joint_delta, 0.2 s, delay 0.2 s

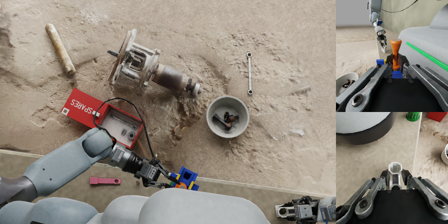R joints -22 13 -84 82 1 33 -19, 96 -357 179, -15 55 -82, 96 27 0, 34. L joints 63 -43 21 -88 -22 -34 62, 125 8 321, -32 -93 -18, -95 32 0, 14. Camera 100 44 1551, 21 3 -98, 14 -99 0

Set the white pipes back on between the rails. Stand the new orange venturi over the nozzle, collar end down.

R500500500500500500500466 L499487502522504490505486
